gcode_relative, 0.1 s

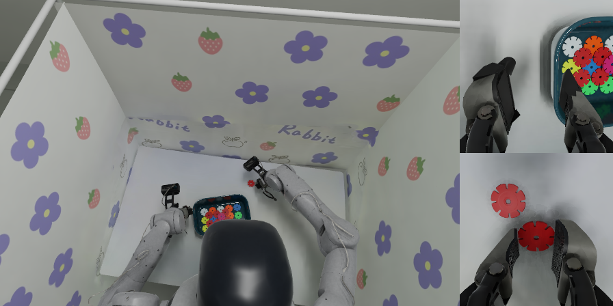R 560 -115 37, 28 26 -93, 69 -72 0, 30. L 380 211 138, 44 -4 -90, 18 -98 13, 37. Camera 60 16 1337, 44 1 -90, 5 -100 1

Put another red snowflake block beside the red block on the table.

T1 G91 G1 X-0.2 Y-0.4 Z-4.0 A0.0 B-0.2 C-0.2 S43.3
T2 G91 G1 X5.1 Y9.6 Z5.3 A0.0 B0.0 C0.0 S37.8
